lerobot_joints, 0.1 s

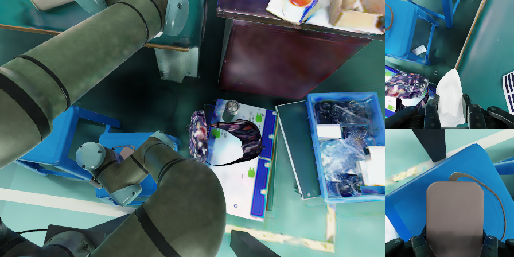R joints 142 -32 95 -153 -91 75, 279 276 561, 0 -1 -100, 38 93 -1, 62. L joints 71 -56 83 -117 -91 50, 691 200 858, -1 0 -100, 93 36 -1, 33. Camera 230 1 1530, 24 3 -97, 14 -99 1
{"right_j1.pos": 142.3, "right_j2.pos": -32.4, "right_j3.pos": 95.3, "right_j4.pos": -152.7, "right_j5.pos": -90.7, "right_j6.pos": 75.3, "right_grip.pos": 71, "left_j1.pos": 70.5, "left_j2.pos": -55.7, "left_j3.pos": 82.5, "left_j4.pos": -116.8, "left_j5.pos": -90.8, "left_j6.pos": 50.0, "left_grip.pos": 38}

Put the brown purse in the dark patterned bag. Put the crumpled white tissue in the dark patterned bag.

{"right_j1.pos": 139.1, "right_j2.pos": -38.7, "right_j3.pos": 101.4, "right_j4.pos": -152.7, "right_j5.pos": -90.3, "right_j6.pos": 82.8, "right_grip.pos": 25, "left_j1.pos": 68.9, "left_j2.pos": -60.0, "left_j3.pos": 83.6, "left_j4.pos": -113.8, "left_j5.pos": -91.0, "left_j6.pos": 39.3, "left_grip.pos": 0}
